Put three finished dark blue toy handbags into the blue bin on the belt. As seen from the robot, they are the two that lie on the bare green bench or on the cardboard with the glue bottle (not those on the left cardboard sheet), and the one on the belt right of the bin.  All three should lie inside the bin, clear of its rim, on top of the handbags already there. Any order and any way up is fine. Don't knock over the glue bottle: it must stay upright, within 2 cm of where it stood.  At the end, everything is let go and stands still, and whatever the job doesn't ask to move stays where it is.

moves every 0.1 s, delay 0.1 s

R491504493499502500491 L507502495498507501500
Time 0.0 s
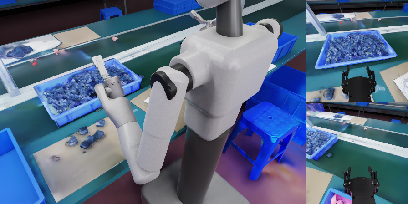C541 R547644569428557540546497589071e621624469 L434654443457558569584499554070e492643330

R482507486498503499491 L515504490496513501500
R475510479498504499494 L517506486494515502500
R473511478498504499500 L517505485494516502500
R471512476497504499500 L517505485493516502500e466465466
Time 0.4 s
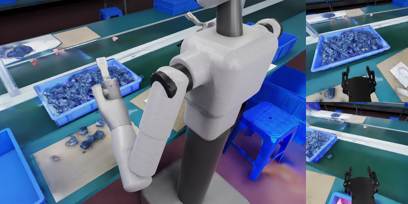C541 R540647564431559543551498586062e619627467 L440656440469562572593502538070e486637322

R471511477497504499500 L516506485493516503500e466462469
R471510477498504500500 L517507485493517503500
R471511477498504500500 L519507485494516502500
R471511477497504499500 L518506485494516502500
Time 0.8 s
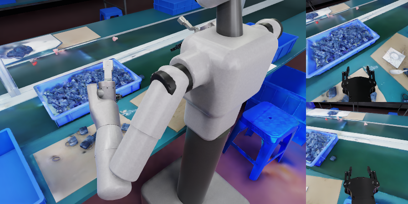C541 R529652555436562546558500581062e610633460 L449658434487568572599506512070e473622310

R471510477497503499500 L518506485494516502500e475461486
R471509477498504500500 L516506486494516503500e476461490
R471509477498504500500 L519508485493517502500
R470510476497504500500 L519508485493517502500
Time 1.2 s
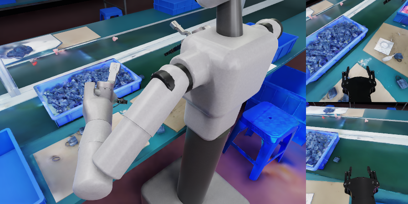C541 R519656546440564548563501577062e601638454 L457660428502573568599509488070e465608306

R471510477497504499500 L517507485493516502500
R470510477497504499500 L517507486493516502500
R469509477497504500500 L517507487494516502500
R470509477497504500500 L517507488495516502500
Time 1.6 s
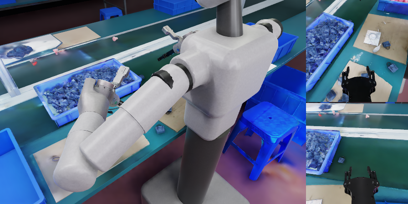C541 R510660539445567550568502573062e591640447 L463663423514579560594509467070e460600306

R470510476497504500500 L517507488494516502500
R470510477497504500500 L517507488494516502500
R470511476497504499500e477498484 L517506489495516502500
R470511477497504499500e479497487 L517507490495516501500
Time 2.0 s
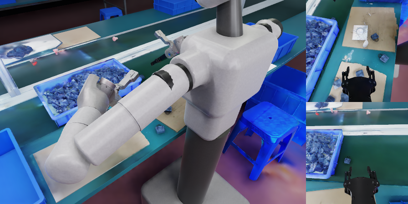C541 R498665530450570551574504567062e580640438 L472666417526584547582507443070e456597309

R471512479497504499500 L517507491495516501500
R481507486 L510503496497510501500
R483507488498501500500 L509503497498508501500
R485508491499503499500e499499505 L510505495497509501500
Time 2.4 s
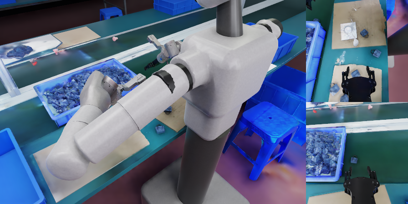C541 R490669524453572551577505563062e574639435 L477668414531587537570505429070e455599312

R483509490 L512505496497510500500
R491505495500501499500 L507503499499506500500
R493507498 L506503499499505500500
R493507499499501500500e501499508 L506504497498505500500
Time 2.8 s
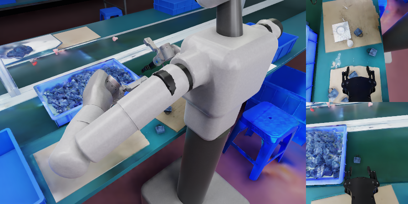C541 R486672521455573552579505562062e573639436 L480670413535589531563502423070e454601314

R493508499e502499510 L506503498498505500500
R496506502500501499500 L505502499499504501500
R497506501 L505502499499504501500e495497505
R495506500500502499500 L505502498499504500500e495496505
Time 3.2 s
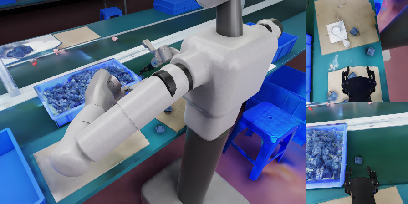C541 R484675521456574551579505560062e573638439 L483672412536590526558501418070e454603316

R495506499e503499511 L504502499499504500500
R495504498e507499515 L502502499499503500500
R501502504 L502501500
R501500503
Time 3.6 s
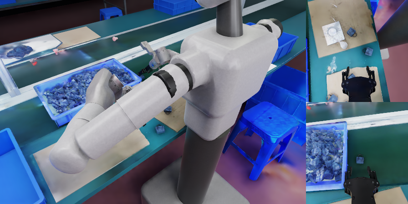C541 R482677520457574552580505559062e574638441 L484672411537590524555500416070e453603318

hold
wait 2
R499503504 L513499497500506500500
R498506506 L525498495500511500500
R497509507 L534496494501514500500
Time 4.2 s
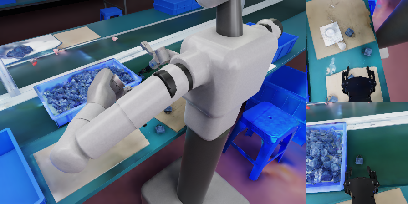C541 R482678522457574552581505559062e574638442 L486672410538590521550500413070e452604319

R496509507e505496518 L535496494501515500500
R497508507e506495521 L533505496500515499500e494506517
R500507511 L530513499500515499500e494507521
R499508509500504500500 L521520501500511500500
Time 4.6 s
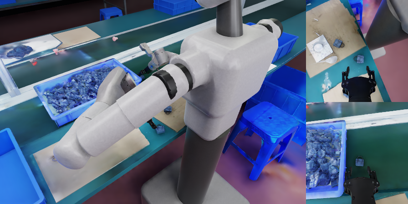C541 R480682525457574552581505559062e574636448 L501674408542590512529500404070e452608324

R497509507499507500500 L517524503500506500500
R491516511499504500500e490489515 L513524502
R485523516e489484525 L512521501e499504509
R494516517 L508512500e496498507
